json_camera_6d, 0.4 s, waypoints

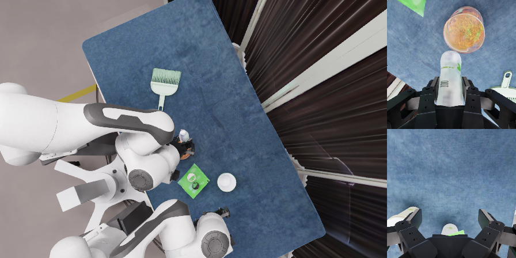R 55 316 981, 1 10 99, -90 43 -4, 85. L -35 42 1001, 31 -28 91, -93 -28 24, 33. Camera 1165, 0 -10 -99
{"right": {"position": [0.055, 0.316, 0.981], "rotation": [0.428, 0.899, -0.097, -0.904, 0.427, -0.036], "gripper": 0.085}, "left": {"position": [-0.035, 0.042, 1.001], "rotation": [-0.186, 0.919, 0.349, -0.931, -0.278, 0.236], "gripper": 0.033}}

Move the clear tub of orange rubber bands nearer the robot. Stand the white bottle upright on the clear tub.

{"right": {"position": [0.073, 0.359, 0.967], "rotation": [0.409, 0.908, -0.092, -0.913, 0.407, -0.044], "gripper": 0.085}, "left": {"position": [-0.046, 0.064, 1.004], "rotation": [-0.296, 0.803, 0.518, -0.891, -0.428, 0.155], "gripper": 0.000}}
